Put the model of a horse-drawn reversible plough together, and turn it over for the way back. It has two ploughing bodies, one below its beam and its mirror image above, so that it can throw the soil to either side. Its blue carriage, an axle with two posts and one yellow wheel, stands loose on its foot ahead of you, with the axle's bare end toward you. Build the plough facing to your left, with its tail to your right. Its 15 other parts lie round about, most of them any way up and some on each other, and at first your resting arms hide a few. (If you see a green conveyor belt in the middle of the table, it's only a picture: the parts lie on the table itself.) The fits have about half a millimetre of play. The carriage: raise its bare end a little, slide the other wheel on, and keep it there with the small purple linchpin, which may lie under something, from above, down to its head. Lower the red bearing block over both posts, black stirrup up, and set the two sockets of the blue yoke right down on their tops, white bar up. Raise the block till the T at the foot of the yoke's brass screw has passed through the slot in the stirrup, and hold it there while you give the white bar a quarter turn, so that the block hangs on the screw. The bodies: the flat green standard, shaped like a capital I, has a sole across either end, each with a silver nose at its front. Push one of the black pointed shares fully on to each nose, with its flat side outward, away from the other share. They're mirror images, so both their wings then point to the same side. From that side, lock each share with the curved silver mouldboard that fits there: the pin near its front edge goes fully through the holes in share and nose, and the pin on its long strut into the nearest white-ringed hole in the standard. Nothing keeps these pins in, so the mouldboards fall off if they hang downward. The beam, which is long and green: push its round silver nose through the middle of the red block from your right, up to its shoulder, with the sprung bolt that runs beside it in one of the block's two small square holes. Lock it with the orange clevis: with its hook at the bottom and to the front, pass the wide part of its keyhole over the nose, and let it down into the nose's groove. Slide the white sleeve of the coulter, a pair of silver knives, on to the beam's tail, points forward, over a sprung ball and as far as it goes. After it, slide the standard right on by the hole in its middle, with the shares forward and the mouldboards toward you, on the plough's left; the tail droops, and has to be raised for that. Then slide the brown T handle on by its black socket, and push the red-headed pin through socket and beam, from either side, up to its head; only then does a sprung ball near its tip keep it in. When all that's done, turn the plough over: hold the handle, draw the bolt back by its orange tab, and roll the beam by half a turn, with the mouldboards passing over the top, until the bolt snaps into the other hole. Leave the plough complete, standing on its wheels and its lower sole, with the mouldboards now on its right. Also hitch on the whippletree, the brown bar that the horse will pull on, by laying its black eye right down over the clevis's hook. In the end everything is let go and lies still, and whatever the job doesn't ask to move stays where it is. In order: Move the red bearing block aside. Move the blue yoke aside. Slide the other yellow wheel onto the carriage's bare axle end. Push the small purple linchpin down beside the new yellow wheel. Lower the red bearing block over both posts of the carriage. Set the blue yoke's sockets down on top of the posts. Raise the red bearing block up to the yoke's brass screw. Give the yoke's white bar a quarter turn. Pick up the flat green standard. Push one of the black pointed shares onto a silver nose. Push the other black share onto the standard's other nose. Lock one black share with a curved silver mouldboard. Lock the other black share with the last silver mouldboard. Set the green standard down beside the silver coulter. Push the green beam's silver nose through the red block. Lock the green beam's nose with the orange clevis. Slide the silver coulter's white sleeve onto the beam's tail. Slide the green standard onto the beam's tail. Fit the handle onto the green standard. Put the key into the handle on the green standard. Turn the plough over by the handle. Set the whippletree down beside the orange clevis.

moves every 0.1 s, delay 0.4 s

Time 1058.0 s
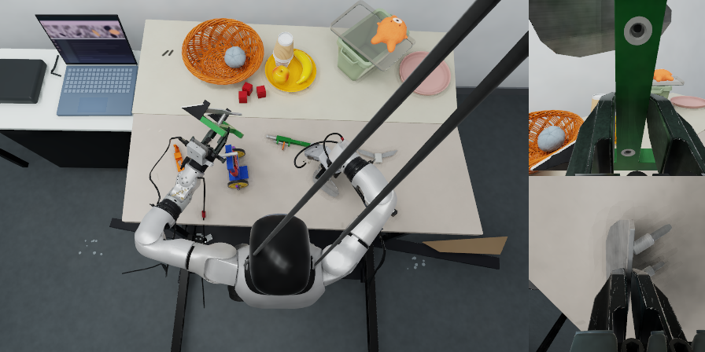C572 R551750328490598485566518573004e569688298 L476697350557469576581506441020e432703275

R498496504
R497497502
R497497502
R497497502
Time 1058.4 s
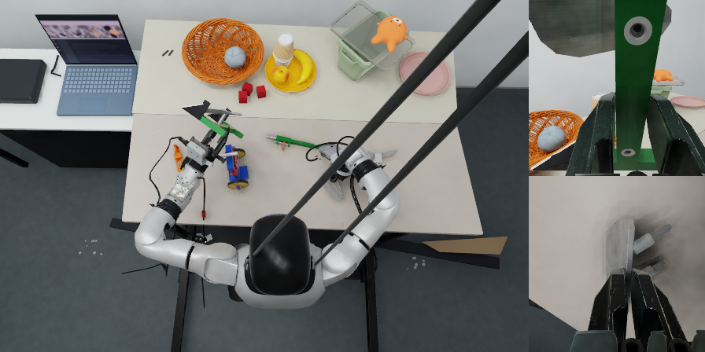C572 R557753328486598488581518556004e572691297 L476697350557469576581506441020e432703275

R498497502
R499498501
R500498501
hold
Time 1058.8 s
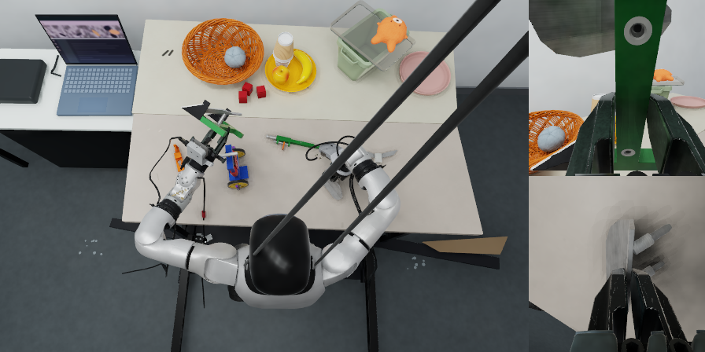C572 R557753328486598488581518556004e572691297 L476697350557469576581506441020e432703275

hold
hold
hold
hold
R500503500
